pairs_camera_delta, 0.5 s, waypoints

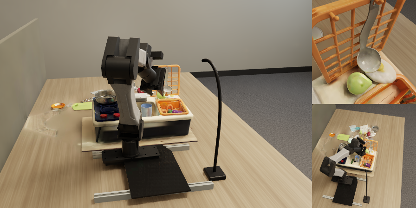R 3 -42 1279, 39 31 87, 90 5 -42, 50. Camera 597, 1 -92 -38

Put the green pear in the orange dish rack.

position x=+10 y=-10 z=+47 rotation rx=+7.8 ry=+16.1 rz=-1.5 grip=-1
